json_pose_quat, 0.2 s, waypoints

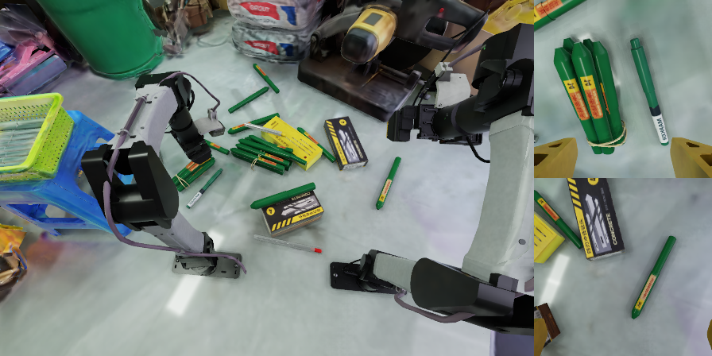R 273 -268 310, 49 2 -87, 1 -100 -1, 94. L 298 283 148, 2 1 -100, -74 -67 -2, 56. Camera -69 10 712, 46 9 -89, 9 -99 -5
{"right": {"position": [0.273, -0.268, 0.310], "rotation": [0.007, -0.967, -0.006, -0.253], "gripper": 0.094}, "left": {"position": [0.298, 0.283, 0.148], "rotation": [0.008, -0.913, 0.408, -0.005], "gripper": 0.056}}

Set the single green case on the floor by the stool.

{"left": {"position": [0.268, 0.218, 0.144], "rotation": [-0.002, -0.894, 0.448, 0.010], "gripper": 0.055}}
